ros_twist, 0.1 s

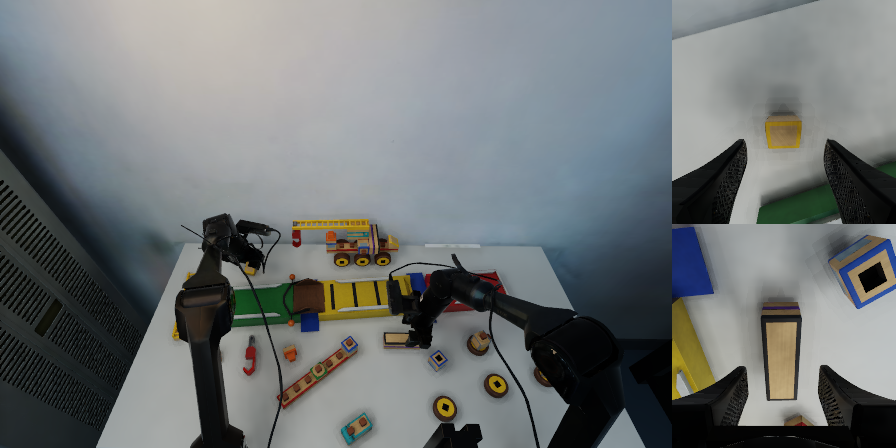R 293 -88 66, -2 25 -97, -100 1 2, 53. L 520 365 54, 24 -7 -97, -26 -96 0, 61. Camera -112 80 872, 70 2 -72, 1 -100 -1

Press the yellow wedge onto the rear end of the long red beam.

right_twist: {linear: {x: 0.000, y: 0.000, z: 0.000}, angular: {x: 0.00, y: 0.00, z: 0.00}}
right_gripper: {position: 0.053}
left_twist: {linear: {x: 0.011, y: 0.000, z: -0.045}, angular: {x: 0.03, y: 0.00, z: 0.06}}
left_gripper: {position: 0.062}
